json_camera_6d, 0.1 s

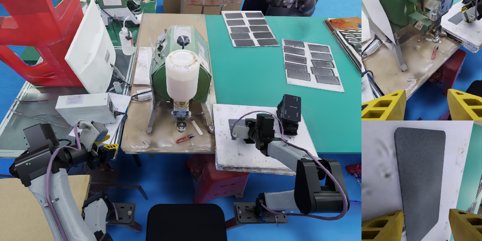R 320 34 930, -4 -24 97, 0 -97 -24, 45. L -226 70 620, 60 -23 77, 71 59 -38, 43. Camera 868, 2 -55 -84
{"right": {"position": [0.320, 0.034, 0.930], "rotation": [-0.999, 0.009, -0.034, 0.000, -0.971, -0.240], "gripper": 0.045}, "left": {"position": [-0.226, 0.070, 0.620], "rotation": [0.367, -0.773, -0.518, 0.713, 0.591, -0.377], "gripper": 0.043}}

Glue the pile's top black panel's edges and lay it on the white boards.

{"right": {"position": [0.321, 0.051, 0.915], "rotation": [-0.999, 0.007, -0.036, 0.002, -0.965, -0.263], "gripper": 0.045}, "left": {"position": [-0.226, 0.070, 0.620], "rotation": [0.367, -0.773, -0.517, 0.712, 0.591, -0.378], "gripper": 0.042}}
